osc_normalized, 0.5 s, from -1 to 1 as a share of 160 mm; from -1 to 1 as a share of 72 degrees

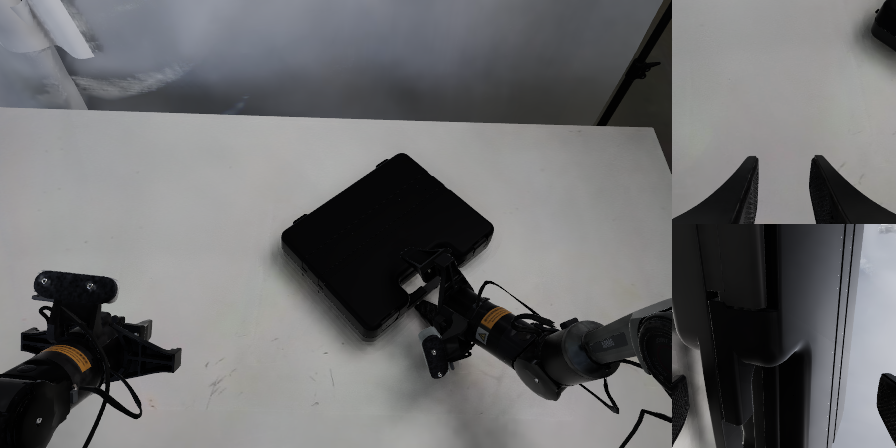R 369 -84 54, 69 58 -43, 33 27 90, 99. L 249 271 162, 65 -8 -76, -13 -99 0, 24. Camera 7 30 747, 56 1 -83, 1 -100 0

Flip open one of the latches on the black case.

[0.214, -0.327, 0.313, -0.027, 0.033, 0.004, -1.00, 0.000, 0.000, 0.000, 0.000, 0.000, 0.000, 0.51]
